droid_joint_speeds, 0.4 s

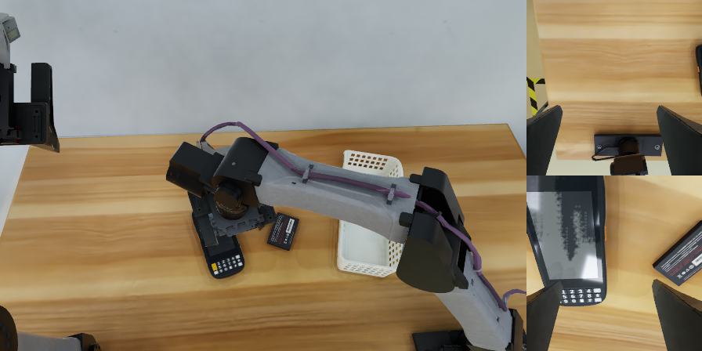R joints 62 135 122 -67 13 45, 235 85 67, 28 5 -96, 28 -96 3, 83. L joints 11 86 110 -87 5 10, 277 375 307, 47 0 -88, -1 -100 -1, 87. Camera -52 85 725, 52 -8 -85, -8 -100 4

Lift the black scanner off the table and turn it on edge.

[0.09, 0.06, 0.03, 0.13, 0.12, 0.02, 0.04, 0.00, 0.00, 0.00, 0.00, 0.00, 0.00, 0.00]
